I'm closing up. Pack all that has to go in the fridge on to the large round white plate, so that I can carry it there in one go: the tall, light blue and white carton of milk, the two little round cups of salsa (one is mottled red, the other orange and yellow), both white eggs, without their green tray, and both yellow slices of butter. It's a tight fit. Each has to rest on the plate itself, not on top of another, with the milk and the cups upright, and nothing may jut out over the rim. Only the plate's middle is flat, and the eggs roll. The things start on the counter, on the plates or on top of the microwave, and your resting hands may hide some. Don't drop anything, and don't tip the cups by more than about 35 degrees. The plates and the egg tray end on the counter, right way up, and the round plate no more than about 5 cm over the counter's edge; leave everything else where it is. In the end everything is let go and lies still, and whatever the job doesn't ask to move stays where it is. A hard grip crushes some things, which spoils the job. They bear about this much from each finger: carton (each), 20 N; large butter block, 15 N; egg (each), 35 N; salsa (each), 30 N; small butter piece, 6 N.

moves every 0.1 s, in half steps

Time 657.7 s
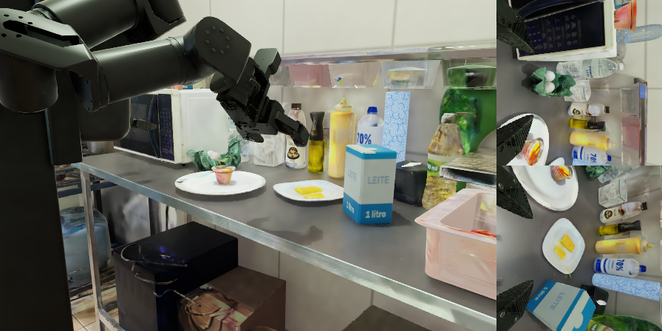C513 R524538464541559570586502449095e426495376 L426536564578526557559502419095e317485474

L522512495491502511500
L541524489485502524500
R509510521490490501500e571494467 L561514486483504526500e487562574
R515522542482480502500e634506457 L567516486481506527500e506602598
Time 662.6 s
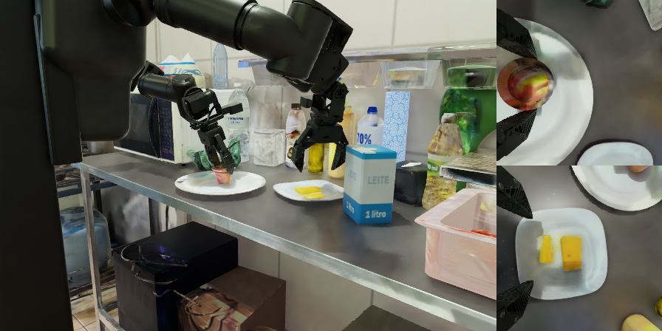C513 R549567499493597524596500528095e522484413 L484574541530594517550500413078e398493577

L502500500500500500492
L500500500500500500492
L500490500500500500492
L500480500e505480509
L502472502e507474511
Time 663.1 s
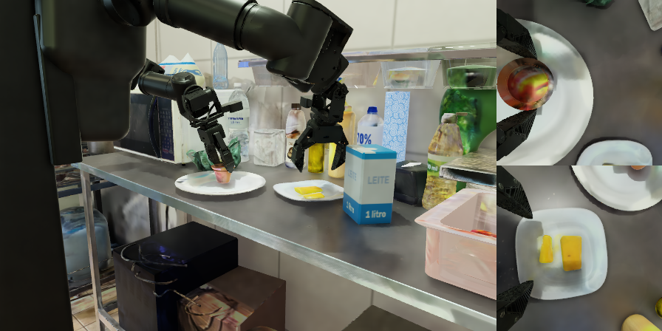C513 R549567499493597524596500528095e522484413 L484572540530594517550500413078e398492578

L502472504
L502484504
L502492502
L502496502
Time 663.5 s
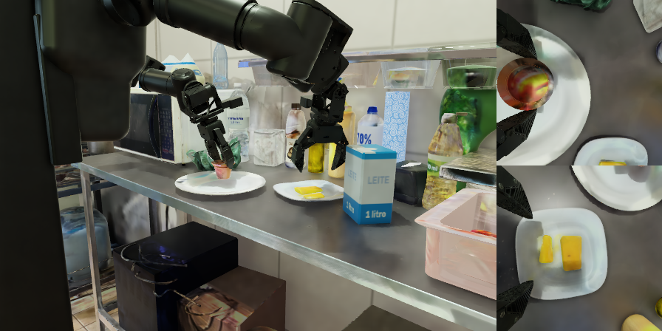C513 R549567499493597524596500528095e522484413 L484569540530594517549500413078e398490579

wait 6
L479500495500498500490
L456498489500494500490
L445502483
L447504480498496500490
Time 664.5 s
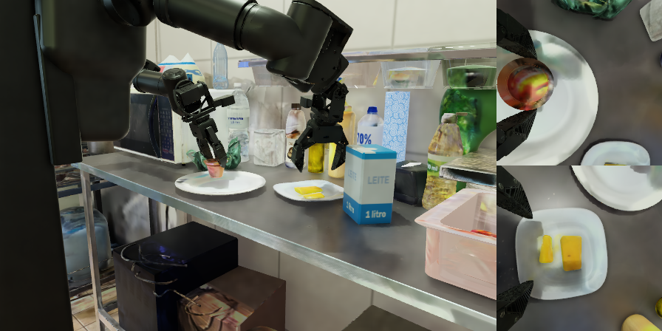C513 R549567499493597524596500528095e522484413 L477568539530594518553500415078e393490580

L456504483
L462506485498496502490e487492508
L470506488e495488507
L477506493
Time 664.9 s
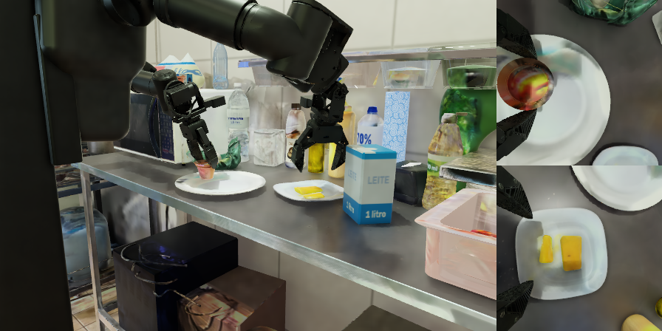C513 R549567499493597524596500528095e522484413 L471569537529594519555500416078e390490581

L481510494
L485514494500498500490
L489514493
L491514495e508488503
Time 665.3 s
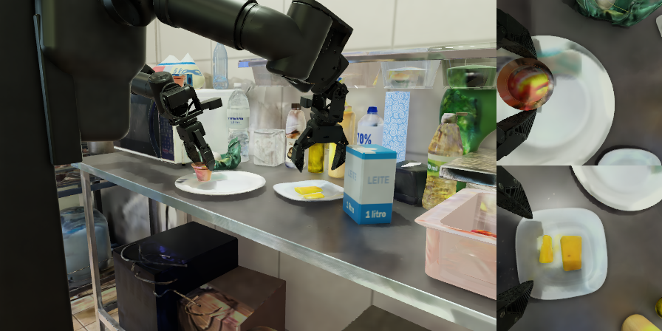C513 R549567499493597524596500528095e522484413 L468571536529594519556500417078e389491581

L496516497e513484504
L498516500
L498516498
L498510498500500500517
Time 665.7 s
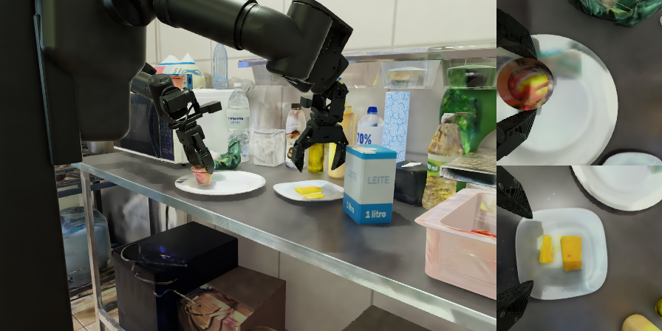C513 R549567499493597524596500528095e522484413 L468573537529594519556500417079e390489582

L498506496500500500517
L500504496500500500515e508492503
L497504494500502502508e510490503
hold
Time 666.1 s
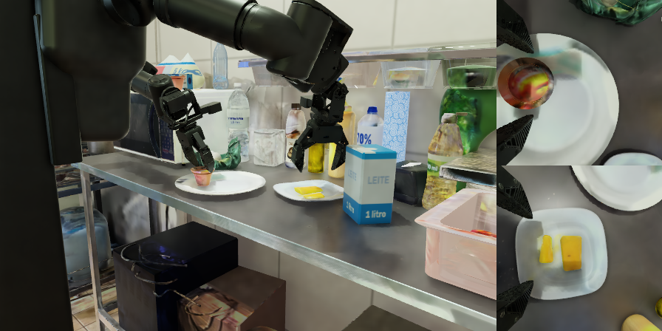C513 R549567499493597524596500528095e522484413 L468574536529594519556500417095e391488582

hold
hold
hold
R499524506498504500476 L498474500
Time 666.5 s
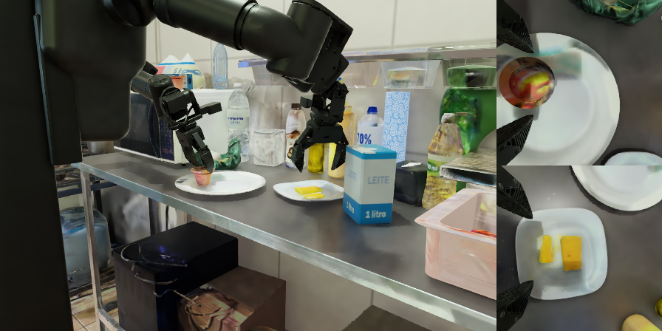C513 R549567499494597524596500528094e522485413 L468573536528594519555500417095e391487582

R496548513498508500476 L498446502
R491556511500508502479 L498428514
R491548507500506502489 L493428525500504496500
R495540509 L490428531501504496500
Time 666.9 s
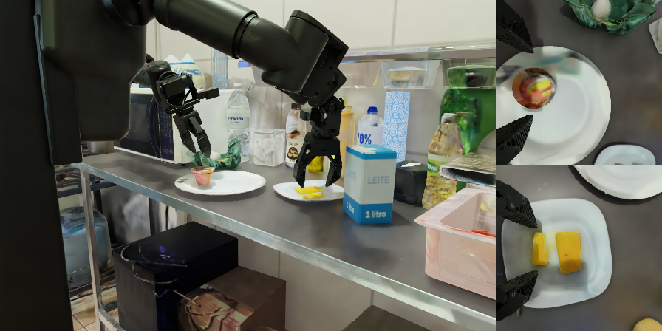C513 R548576501494597524597500523071e521490417 L466561539529594518554500416095e387481585

R495528509 L487432538501504496500
R496518502 L483436540501506496500e454436520
R500514500 L482438547501506496500e450434516
R500510500 L490460531
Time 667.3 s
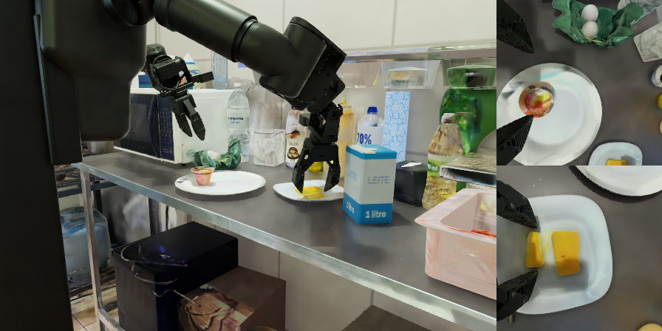C513 R548580502494597524597500523071e520492418 L462548547531593518551499414095e377469589

R500506500500500500494 L490460531504502498500
R500502500500500500494 L480450533502506498500
R500502498500502500495 L481436545501506496500
L492458529
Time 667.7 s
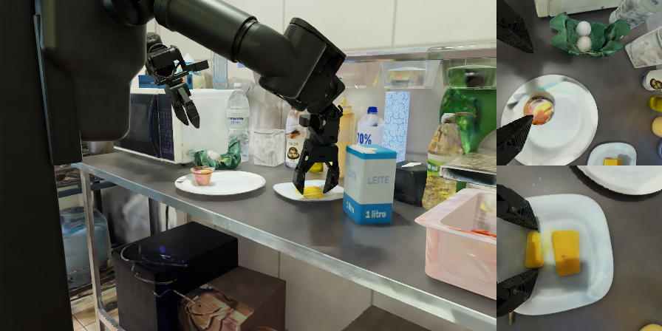C513 R548580502494597524597500522065e520492418 L458539553533593517548499412095e368463589

R500502500500500500493 L492458529501502496500
R500500502500500500494 L480450533500506498500
R500500500500500500495 L482436547503506496500
L492458531
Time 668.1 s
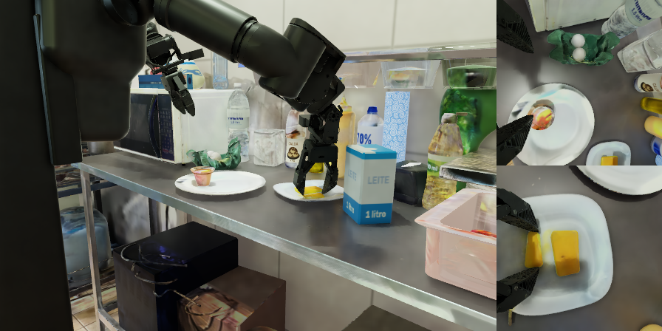C513 R548580502494597524597500523060e520492418 L455531558535592516544499410095e360459588

L492458529501502496500
L482450532500504498500
L482436549501504496500
L492458531
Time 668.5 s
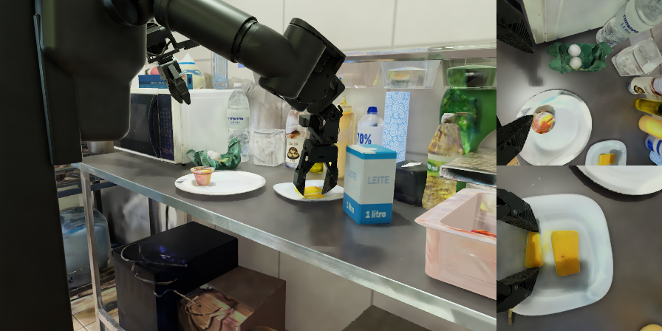C513 R548580502494597524597500523060e520492418 L451523564536592515541499409095e353455586

R500492498 L492458531501502496500
R500482498 L482450532502506498500
R500474502 L480436547503504496500
R502480504 L490458529
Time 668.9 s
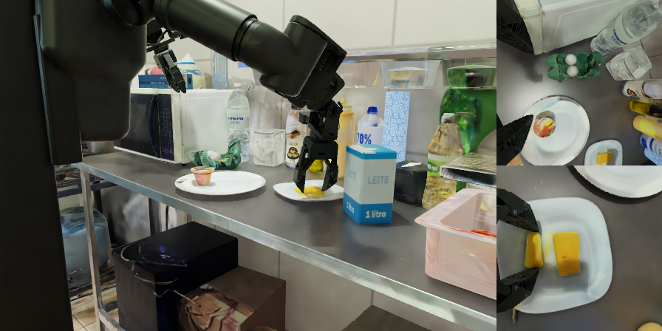C513 R548578502494597524597500523060e521491418 L447514571538591515538499407095e348453584

R502474504 L490460529501502496500
R500466502 L482452534500506498500
R502458504 L480440549501504496500
R502472504 L490460531
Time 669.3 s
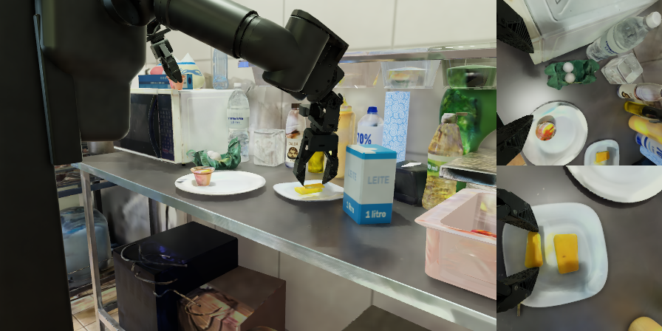C513 R548572502494597524597501523060e521489417 L444505577539591514534499406095e345451583

R502478504 L488464534500504496500
R500478502 L481460543500508498500
R502474504 L483452555501504496500
R502484504 L482458553501506496500
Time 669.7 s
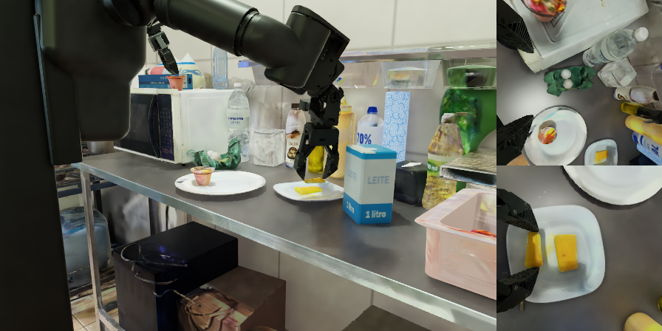C513 R548569502494597524597501523060e522488417 L440498585541590512529499404095e344450582

R500492504 L481462557501508496500
L479464559501508494500
L481466559501508494500
L479472561501508496500
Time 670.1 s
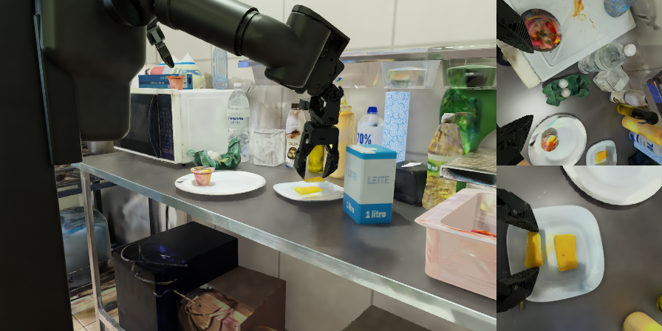C513 R548568502494597524597500523060e522487417 L436493597545589509523499403095e343449581

L481476561501510496500
L479472561503510496500
L477474561503510496500
L483482538501506496500
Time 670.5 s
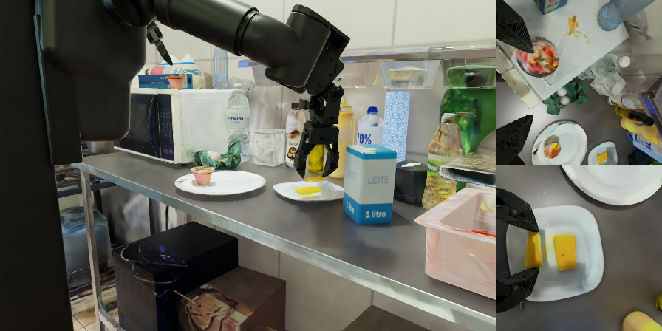C513 R548568502494597524597500523060e522487417 L433489608547588508517499401095e340445579

L486488530502506498500
L490490529502506498500
L493492525500506498500
L493496521500504498500
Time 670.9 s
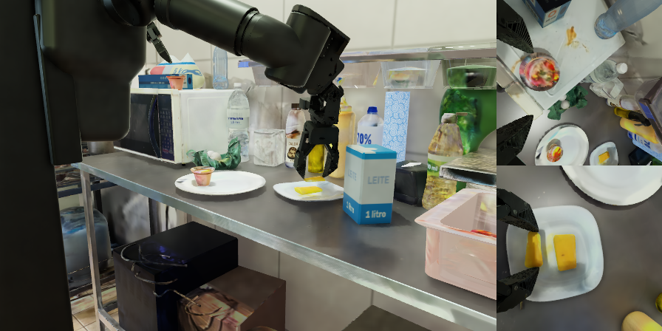C513 R548568502494597524597500523060e522487417 L430487614549587506513500401095e338445579

L494498517
L494498513500504498500
L495498511
L497498508
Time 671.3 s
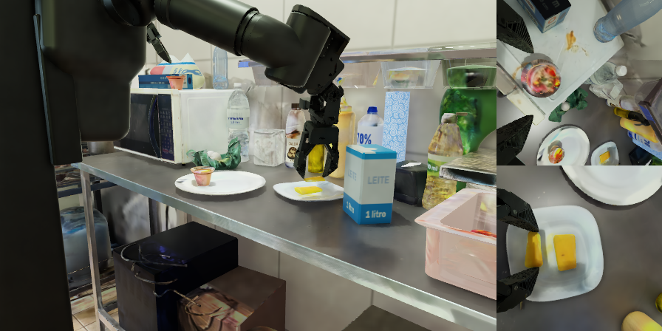C513 R548568502494597524597500523060e522487417 L429487617549587505511500401095e337446578

L497496508
L497496508500502500500e495492495
L499496508e493492495
L497494508
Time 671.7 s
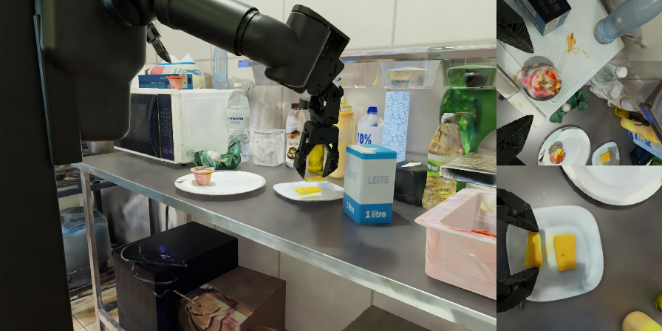C513 R548568502494597524597500523060e522487417 L429487619549587505510500401095e337445578

L500496504
hold
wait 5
R476500499498504500500
R450500500496508499500
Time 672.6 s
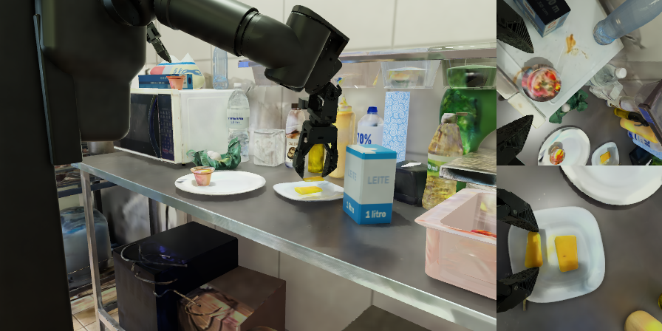C513 R546567501496597523598500520060e522488417 L429486619549587505510500401095e337445578

R428500507496508500500
R421502510496510502500
R423502510496510502500
R419502510496510502500
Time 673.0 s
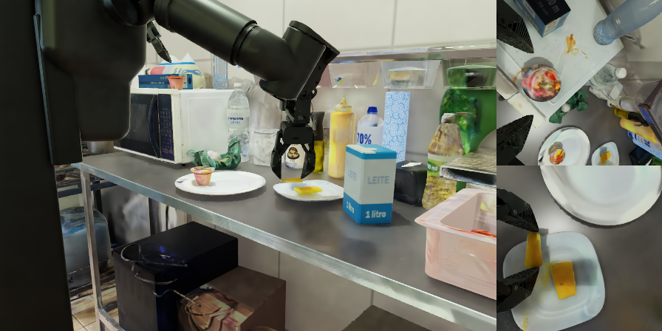C513 R530568502495598520599502512060e521492421 L429486619549587505510500401095e337445578

R433492508496510499500
R430490505494514497500e522468532
R420490502494516497500e510490535
R410490505492518499500e504500534
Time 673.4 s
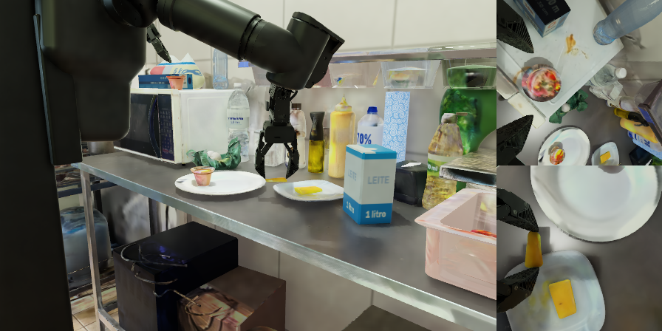C513 R519568503498598518600501506060e523489425 L429486619549587505510500401095e337445578

R404492506492518501500e506498532
R404494504490518501500
R409496499490516499500
R419502496490514499500
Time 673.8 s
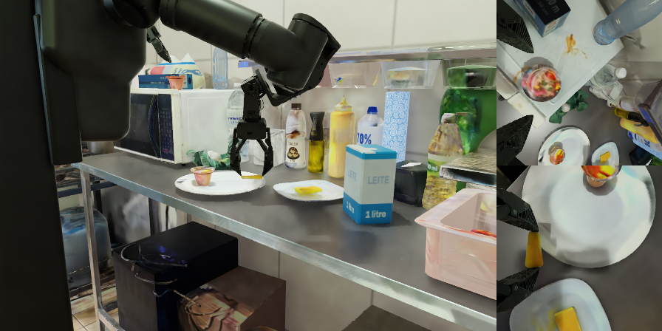C513 R502567504500599513600501494060e524489429 L429486619549587505510500401095e337445578

R423504497492510501500
R426504501494510501500
R424502501496510500500e501502522
R421502500494508501500e501498526
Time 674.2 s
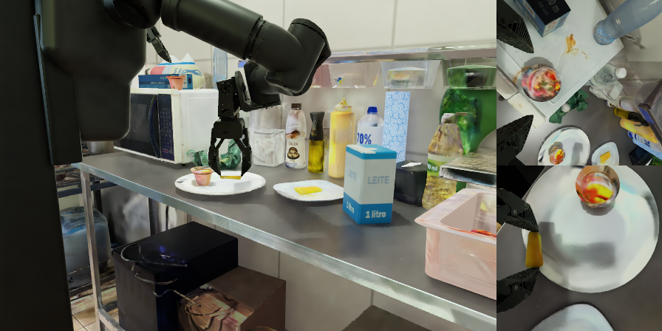C513 R487567504500600509599501484060e523490433 L429486619549587505510500401095e337445578

R433500498494506499500
R438500502496506500500
R460502501
R469514498498502502500e506486519
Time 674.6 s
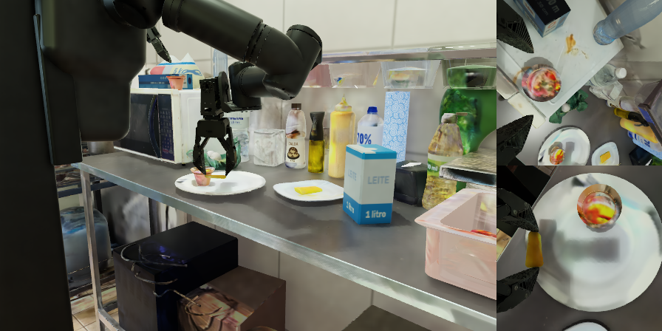C513 R477567505500600507598501480060e522492437 L429486619549587505510500401095e337445578

R474522499498504500500e509482523
R488514499
R494516501
R498520500
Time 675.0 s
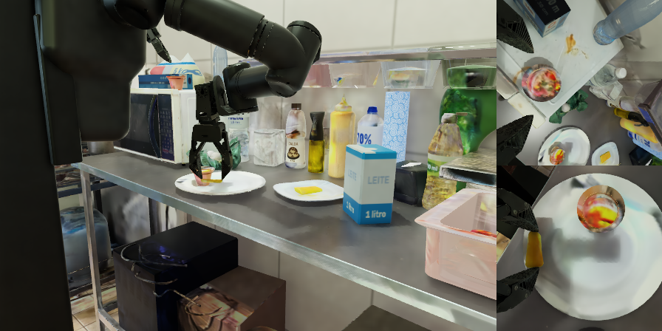C513 R475570505501600506598501479060e523490439 L429486619549587505510500401095e337445578

R496524497e504488514
R496522497e506484515
R504514501
R500512502
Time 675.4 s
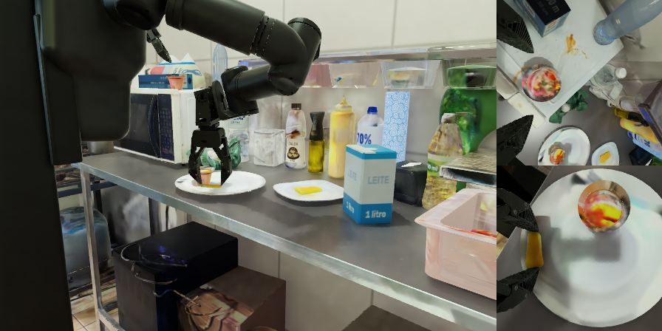C513 R475574504501600506598501479060e524488440 L429486619549587505510500401095e337445578

R500514500
R498514498
R498514498e503490512
R498510498e506486513
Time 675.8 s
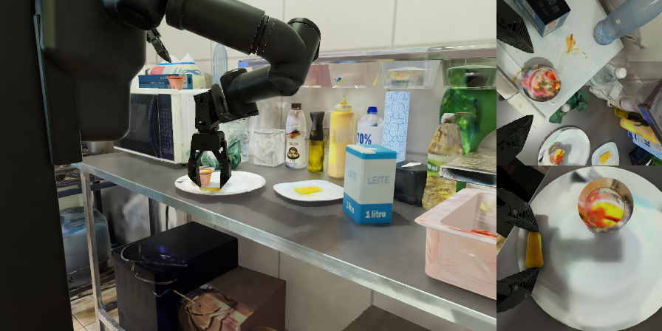C513 R474576504500600506598501479060e524488441 L429486619549587505510500401095e337445578

R504504501500500498509
R500502502500500498509
R498502500500500500508
hold
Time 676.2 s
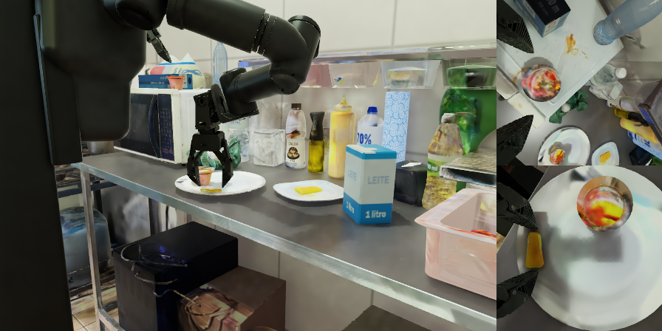C513 R475576504501600506598501479068e524487442 L429486619549587505510500401095e337445578

hold
hold
hold
R504476500498498500505 L508518501
R506448501498494500505 L515536504
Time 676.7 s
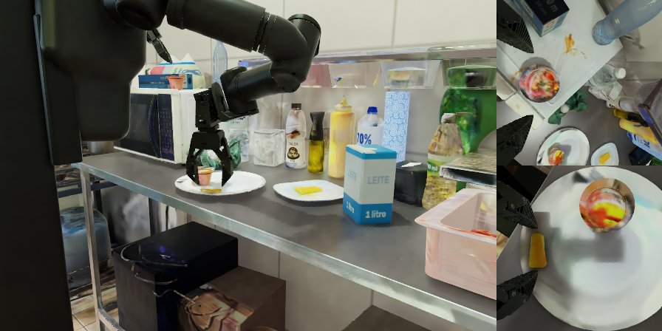C513 R474573504500600504598501480071e525485442 L430488619550586506510500401095e337445578

R528452511502480498505 L519550504
R544472513504468498500 L523556503
R554486514501466496500 L520550502
R554490515500466496500 L516544500
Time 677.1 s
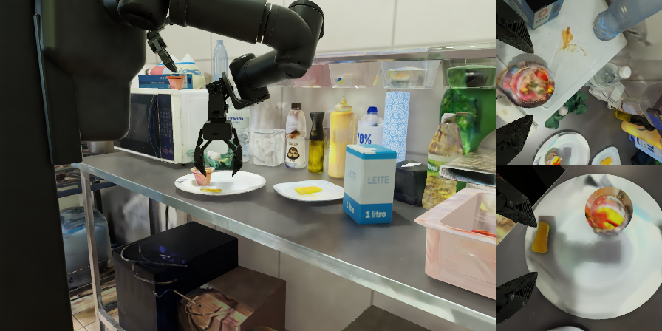C513 R482568504500600504600500503074e527479444 L435497620550586506510500401095e339447579

R551492518500464498500 L510530501
R550492516502464498500 L506520499
R550492514502464498507 L502510500500500500475
R546492514500464500507 L500506498500502500475
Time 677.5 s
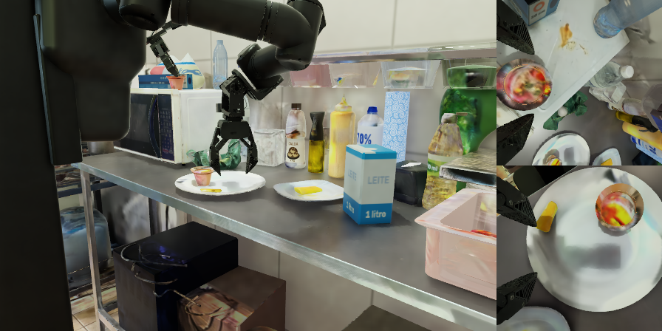C513 R492568506500600504595499530077e527476447 L436500620550586505510500401087e339447580

R544492515500464500506e503482510 L498504498500500500479
R542492513502464500500e506474501 L498504498500500500489
R546490511502462498500 L496506499498500500493
R545492507500462498500 L496506499498500500493
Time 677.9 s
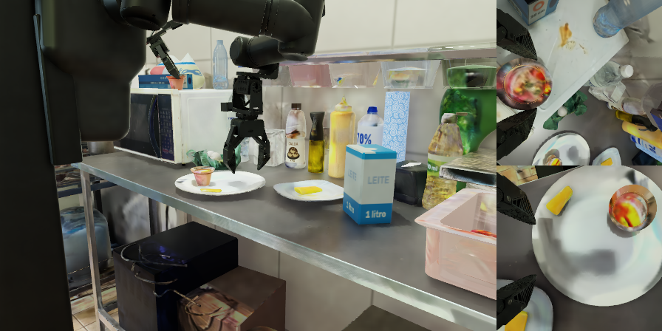C513 R501567509498600504584499554081e528471447 L436500620550586505510500400078e339447579

R545492505500460498500 L498490500500500500493
R551492502500462496500e511420493 L498474500
R555492501498462496507e507428493 L500460500
R557490503497462494507 L504452503
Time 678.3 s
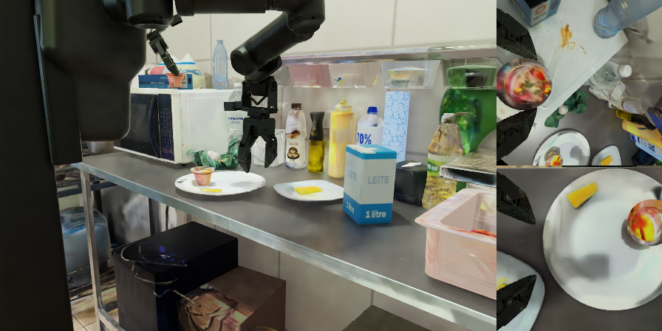C513 R510566510497600503565499576084e530459445 L435496620549587504510499400078e340446579

R557492503500464496506 L504468503
R555494501500466498500 L504484503
R559494501500466496500 L502492502
R557494503500464496500 L502492502
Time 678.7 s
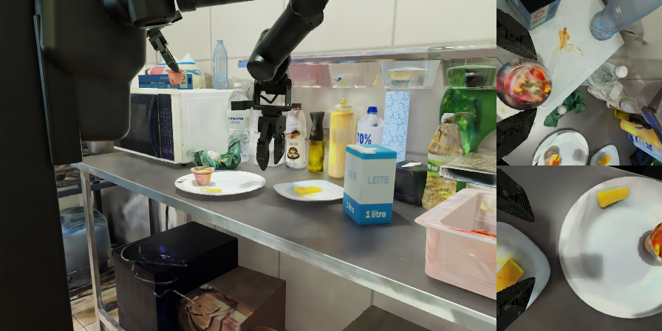C513 R519565512498600502541499591088e530452443 L436494620550587505510500400078e340445580

R555496503498464498500 L502492502
R555496503498466498500 L502494502
R555496505500466496507 Le500488498
R555496505500466498507e501506492 Le500488498
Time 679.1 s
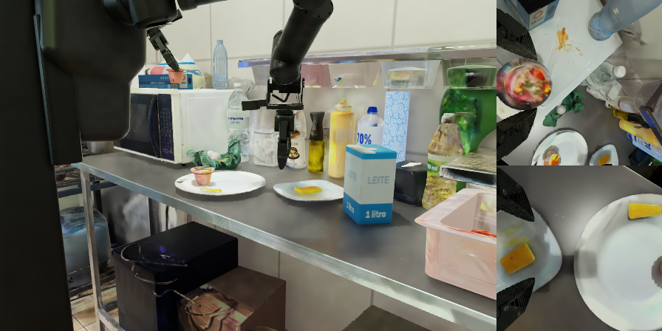C513 R529565513499600501514499599090e530450442 L436493620550586505510500400078e340444579

R553496506500466498506e501510496
R553498506500466498500
R547496506498468498500 L500504498
R541498505498472498500
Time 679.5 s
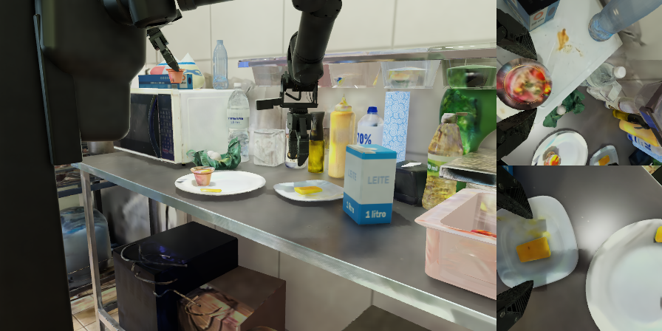C513 R539564514499600500489500599095e530451443 L436493620550586505510500400078e340444579

R531500504500478500500
R519502504500490500500
R514502502500490498500
R513500504500486500500
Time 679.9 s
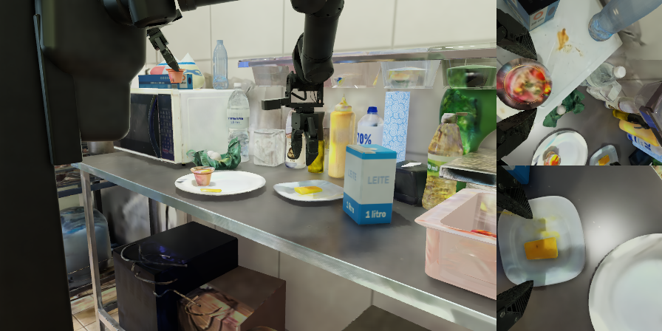C513 R542564514500600500479500598095e530451445 L436493620550586505510500400078e340444579

R515500504500490500500
R515500504500492500500
R508500503500490500500
R511500505500492498500 Le500488498
